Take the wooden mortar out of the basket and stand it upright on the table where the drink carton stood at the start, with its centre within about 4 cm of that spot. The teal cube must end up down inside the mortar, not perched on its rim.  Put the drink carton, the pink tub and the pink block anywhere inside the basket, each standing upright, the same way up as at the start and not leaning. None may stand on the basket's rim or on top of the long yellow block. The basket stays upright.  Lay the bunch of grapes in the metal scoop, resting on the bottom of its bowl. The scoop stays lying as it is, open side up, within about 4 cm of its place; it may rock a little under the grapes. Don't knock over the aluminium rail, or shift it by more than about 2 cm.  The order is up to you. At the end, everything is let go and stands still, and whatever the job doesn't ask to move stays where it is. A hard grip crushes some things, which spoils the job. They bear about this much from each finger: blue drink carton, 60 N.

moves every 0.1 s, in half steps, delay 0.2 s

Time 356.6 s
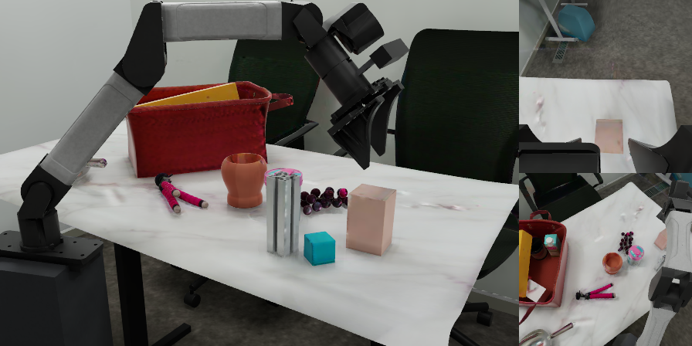C519 R547571470560574469452503413073

R514536485499502506500
R512530489
R508524491
R508520494
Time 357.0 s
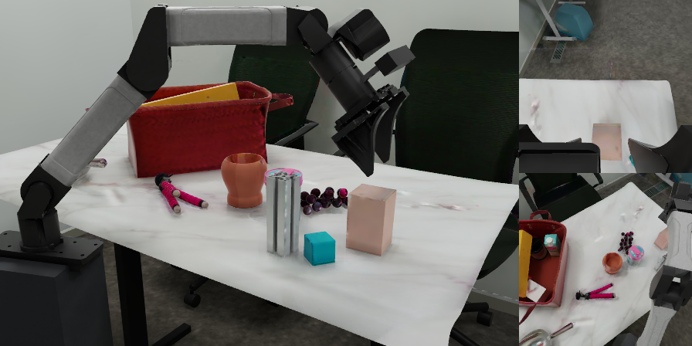C519 R548574468558575468450502413073

R508520494
R509520496
R509520496
R508520497
R506522495
R506522495
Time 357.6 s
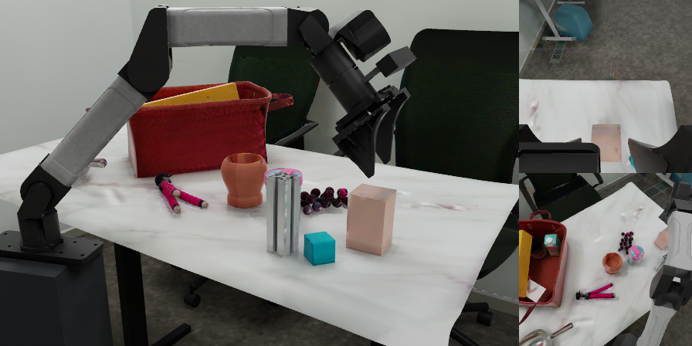C519 R548573468559575468450502413073

R506522495
R506522495
R506522495
R506522495
R506522495
R506522495
R506522495
R505520496
R503512498
R503502500
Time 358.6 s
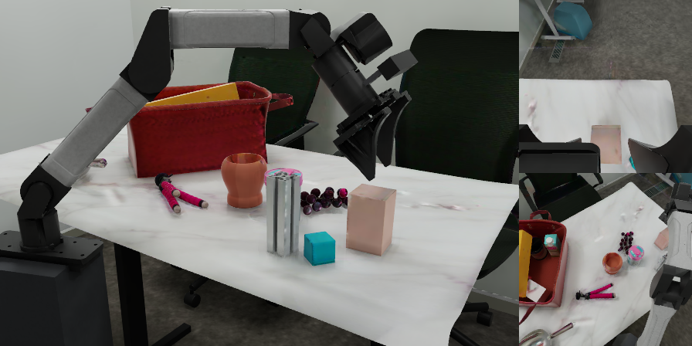C519 R548575468558575468450502413073

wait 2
R503498500
R503498500
R503498500
R503498500
hold
R500516500
R494534499
R486554498
